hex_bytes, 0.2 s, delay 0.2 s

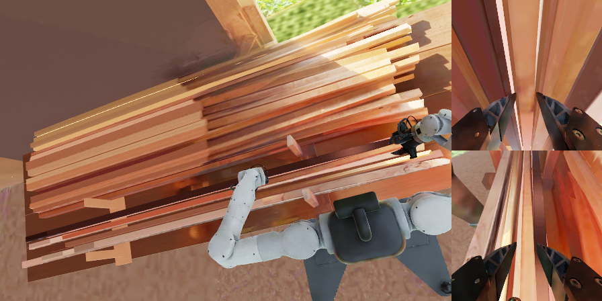R 151 1573 317, -54 83 -12, -22 0 98, 36. L -488 1617 177, -33 94 -7, 21 0 -98, 37. Camera 1708, -34 92 21, 94 35 0

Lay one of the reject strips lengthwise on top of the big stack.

8037FD80280781A808FFF800800800800800800FFF
